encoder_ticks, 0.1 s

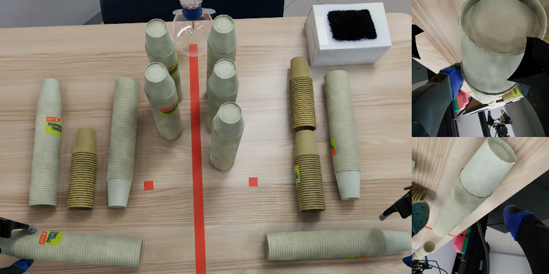R joints -5 56 0 57 89 -28 -77, 161 -356 76, 0 38 -93, -89 -41 -16, 77. L joints 6 -35 -24 63 -73 36 82, 182 306 61, 19 -49 -85, 95 -14 29, 51. Camera 131 -12 818, 31 -2 -95, -5 -100 0
1993,2685,2048,2697,3064,1734,1172,77,2112,1648,1780,2764,1223,2456,2986,51

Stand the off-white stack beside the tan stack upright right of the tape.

1969,2632,2158,2651,3066,1650,1136,78,2112,1648,1780,2764,1223,2456,2986,40
